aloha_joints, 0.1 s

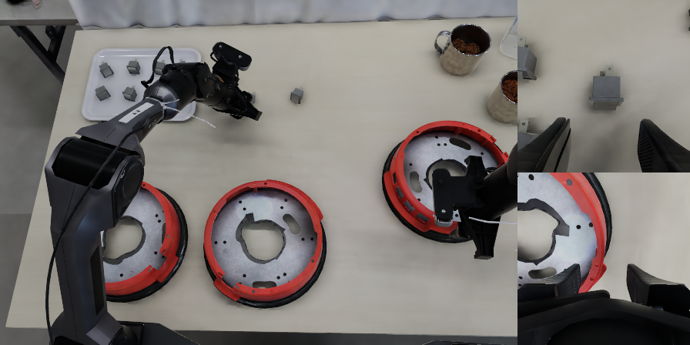R joints -3 87 -45 11 54 -96, 235 -273 107, -2 13 -99, -100 3 2, 50. L joints -16 128 -90 -15 32 28, 495 128 50, 38 -24 -89, -53 -85 0, 45. Camera 0 1 853, 38 8 -92, 6 -100 -7
[-0.280, 2.233, -1.564, -0.264, 0.554, 0.489, 0.45, -0.047, 1.512, -0.781, 0.185, 0.936, -1.684, 0.50]

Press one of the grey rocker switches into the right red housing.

[-0.280, 2.233, -1.564, -0.264, 0.554, 0.489, 0.44, -0.045, 1.511, -0.792, 0.174, 0.934, -1.663, 0.50]
